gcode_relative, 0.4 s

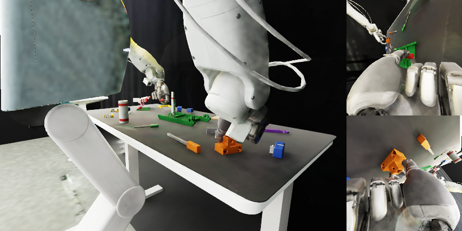R 299 -409 35, 17 47 -86, -94 33 0, 42, tips -40 -70 204, -36 -118 203, -18 -75 101, 2 -78 93, 20 -85 82. L 457 132 92, -71 -56 -43, 50 3 -87, 11, tips -41 90 191, -42 110 193, -21 77 100, 0 79 94, 18 86 83. Camera -139 -683 200, 63 75 -19, 77 -64 0

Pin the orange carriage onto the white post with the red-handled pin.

T1 G91 G1 X0.2 Y1.8 Z-3.9 A0.0 B0.0 C0.0 S44.2
T2 G91 G1 X0.0 Y0.0 Z0.0 A0.0 B0.0 C0.0 S0.0
